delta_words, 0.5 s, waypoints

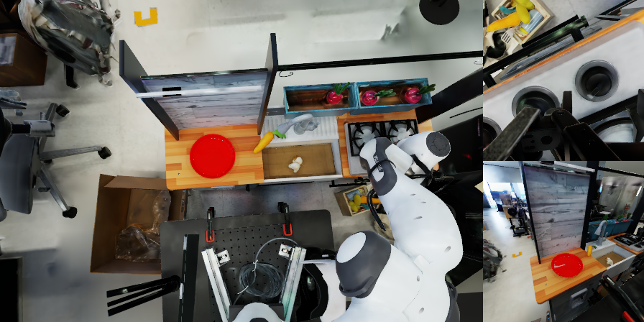R 512 1039 145, 0 100 0, -93 0 36, 57. Camera 1118, 0 99 14, 100 0 0

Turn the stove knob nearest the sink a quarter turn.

R left 2 down 48 away 1 tipaway 0 close 1
